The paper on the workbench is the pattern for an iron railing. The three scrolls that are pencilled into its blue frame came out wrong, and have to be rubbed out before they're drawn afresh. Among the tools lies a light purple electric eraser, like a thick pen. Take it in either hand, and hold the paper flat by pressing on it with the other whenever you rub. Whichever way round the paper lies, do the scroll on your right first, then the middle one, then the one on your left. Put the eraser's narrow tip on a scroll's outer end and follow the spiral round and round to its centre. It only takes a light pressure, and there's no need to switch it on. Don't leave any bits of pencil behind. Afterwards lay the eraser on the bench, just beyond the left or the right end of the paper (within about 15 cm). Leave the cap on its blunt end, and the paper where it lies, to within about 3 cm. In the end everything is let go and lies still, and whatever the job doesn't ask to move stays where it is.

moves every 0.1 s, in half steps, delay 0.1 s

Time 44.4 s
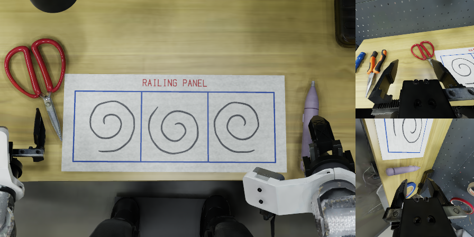C582 R555695274506574567467438571049e571635214 L444700282493544590599516500083e456647214

R504506492494410414500
R506504496496420424500
R504504494495428432500
R505514490495448448500
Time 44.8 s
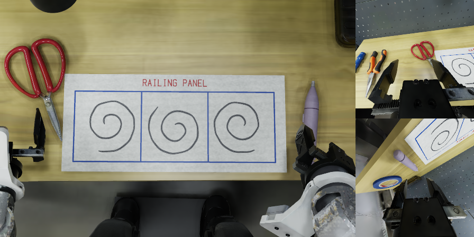C582 R555696273505574567414469540049e574631220 L444700282493544590599516500083e456647214

R505522488496464464500
R505526490499478476500
R506518498501486484500
R508514500501488486500
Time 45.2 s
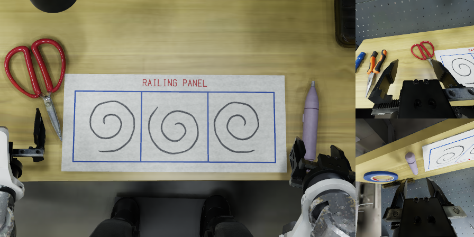C582 R554699271505574567403489520049e573630222 L444700282493544590599516500083e456647214

R508512500501488486500
R506512500501486486500
R506514500501486484500
R506510500501488488500
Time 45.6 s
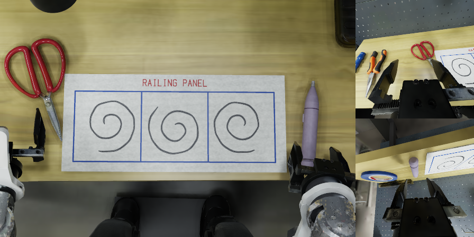C582 R555702270505574567401496512049e572632222 L444700282493544590599516500083e456647214

R506506502502494492500
R508502502
R506500504
R506498504
